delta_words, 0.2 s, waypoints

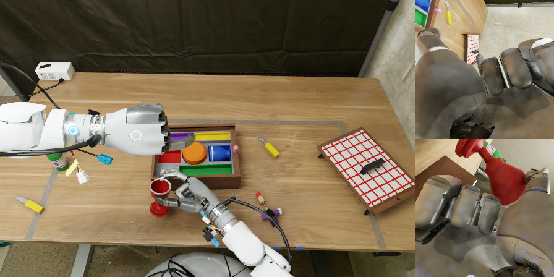R -129 760 378, -99 13 -7, 3 -24 -97, 52, tips -69 -134 229, -67 -200 230, -31 -147 129, -10 -149 125, 9 -156 118. L -80 531 400, 32 62 72, 92 -38 -8, 73, tips -60 123 220, -61 210 220, -20 149 122, 1 151 118, 20 157 110. Camera 889, 0 80 59, 100 0 0

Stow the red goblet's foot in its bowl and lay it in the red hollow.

R right 14 up 19 away 6 tipnear 7 tipleft 5 close 46i500499500m500500500l500500500 L right 32 down 5 near 8 tipaway 5 cw 6 tipright 1 open 3t500500500i500500500m500500500
